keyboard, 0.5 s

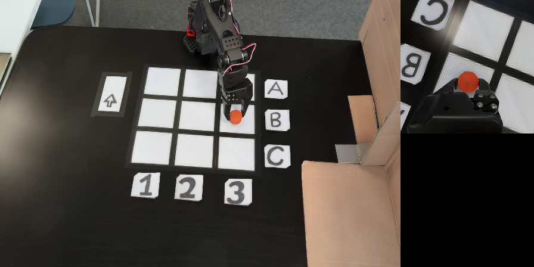R 92 760 499, 12 93 -34, -95 2 -30, 29. Camera 787, 1 86 51, 100 -1 0

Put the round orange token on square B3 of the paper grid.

> d2 f8 w1 q1 x29
